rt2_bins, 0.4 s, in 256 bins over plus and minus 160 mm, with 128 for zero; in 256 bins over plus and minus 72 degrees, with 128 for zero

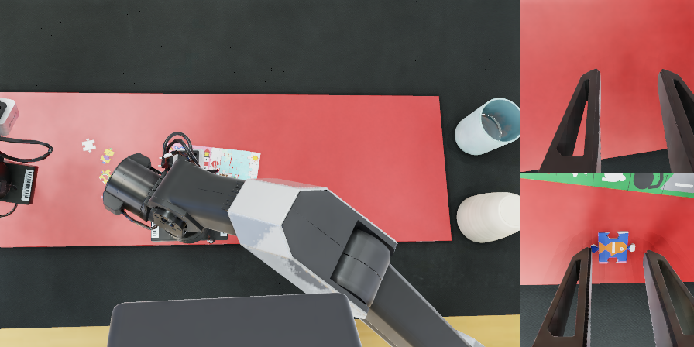R 228 28 24, 0 -2 -100, -2 -100 2, 30. L 309 271 83, 27 -6 -96, -21 -98 1, 31. Camera 150 -3 852, 19 -9 -98, -4 -100 8

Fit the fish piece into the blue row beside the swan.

0 128 128 128 128 128 128 176 128 128 128 128 128 128 169
